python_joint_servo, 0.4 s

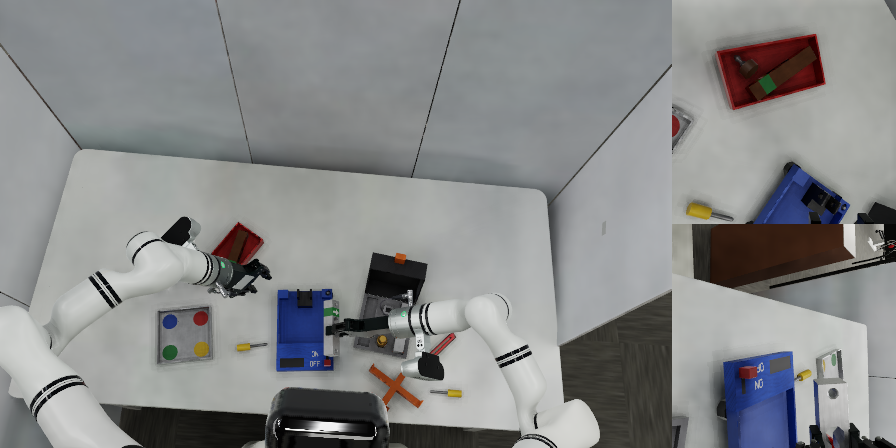R joints 26 98 -106 -84 -90 -73 16, 286 -13 158, -3 80 -60, -4 60 80, 24. L joints -46 -67 128 90 90 60 98, 374 152 176, 17 -37 -91, 61 -69 39, 36. Camera 53 -22 1323, 37 2 -93, 6 -100 0
right.servo_j([0.450, 1.715, -1.842, -1.459, -1.567, -1.282, 0.285])
right.gripper.move(0.024)
left.servo_j([-0.801, -1.163, 2.234, 1.579, 1.573, 1.046, 1.711])
left.gripper.move(0.036)

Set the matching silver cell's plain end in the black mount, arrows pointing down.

right.gripper.move(0.012)
left.servo_j([-0.785, -1.175, 2.159, 1.575, 1.413, 1.093, 2.048])
